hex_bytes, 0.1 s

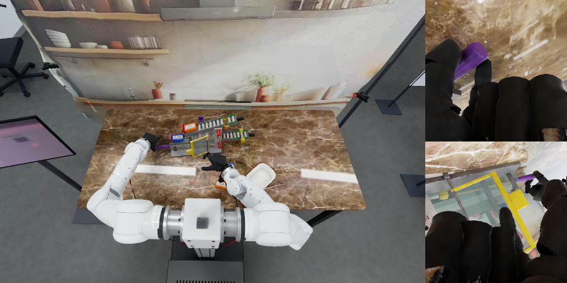R -36 1128 553, -94 34 5, -7 -4 -100, 47, tips -5 -111 212, 8 -175 198, -24 -127 100, -12 -128 91, 9 -120 81. L -356 1224 720, 12 99 1, -6 0 100, 22, tips -27 121 204, -8 141 184, -28 125 101, -16 123 93, 2 118 87. Camera 1264, 0 85 53, 100 0 0

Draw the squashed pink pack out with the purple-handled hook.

8008008008008008007C78008008008008008008008008008008008008008008008B68067E8800800800FFF800800800800800800800800800800800800800800800
